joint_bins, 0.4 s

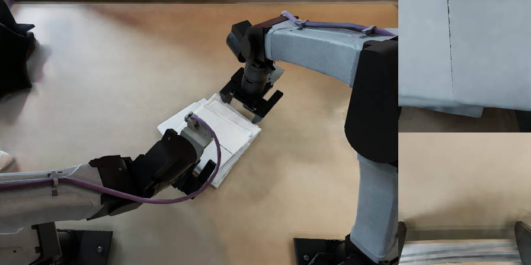R joints 27 129 99 -60 3 66, 358 -102 14, 2 -4 -100, -63 -77 2, 87. L joints -60 89 34 6 -14 -15, 195 37 18, 52 -43 -74, -63 -77 0, 87. Camera 47 -7 547, 42 4 -91, 3 -100 -3

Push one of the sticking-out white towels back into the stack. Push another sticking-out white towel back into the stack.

133 126 124 129 128 133 255 128 129 129 128 128 128 255
